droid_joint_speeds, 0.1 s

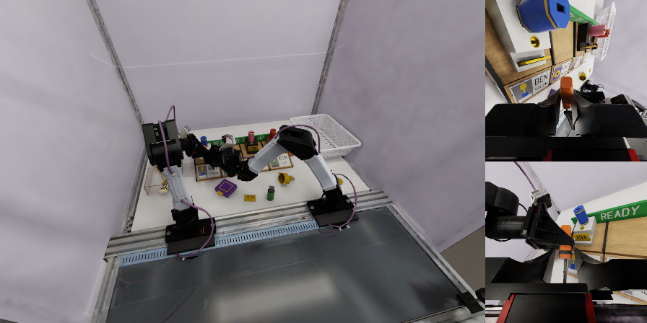R joints 69 127 73 53 45 31, 304 199 141, 91 41 -1, 35 -79 -50, 44. L joints 9 96 61 -31 57 -14, 336 210 135, 35 -79 -51, -4 -55 83, 20. Camera -432 176 756, 72 -14 -68, -19 -98 0

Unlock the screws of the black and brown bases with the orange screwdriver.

[0.00, 0.00, 0.01, -0.01, 0.00, 0.00, 0.50, -0.01, -0.02, -0.02, 0.03, -0.01, -0.02, 1.00]
